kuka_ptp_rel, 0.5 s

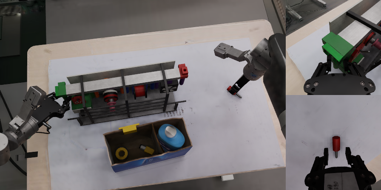R joints 65 38 -71 -42 7 48 65, 534 -390 52, 6 6 -100, 64 -77 0, 36. L joints -38 58 64 -87 -58 4 -16, 540 190 128, 68 -61 -42, -67 -74 -1, 24. Camera 175 -16 1030, 35 -5 -93, -13 -99 0

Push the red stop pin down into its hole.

R: PTP_REL {A1 -0.62, A2 -0.46, A3 0.23, A4 0.88, A5 0.23, A6 -0.73, A7 -0.81}
R: GRIP(36.1)
L: PTP_REL {A1 1.45, A2 1.46, A3 -1.43, A4 -1.67, A5 -0.11, A6 0.15, A7 -0.10}
L: GRIP(24.0)
